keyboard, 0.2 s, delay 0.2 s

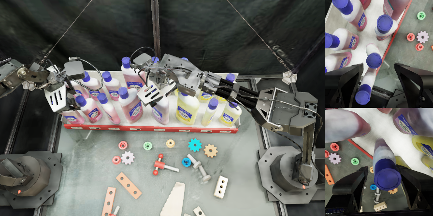R -22 680 368, -11 99 13, 76 0 65, 53. L -298 654 353, 31 94 13, 40 0 -92, 53. Camera 875, -1 90 44, 100 2 0

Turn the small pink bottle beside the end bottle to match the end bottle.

R> a2 r24 s3 i3 q2 L> d1 f2
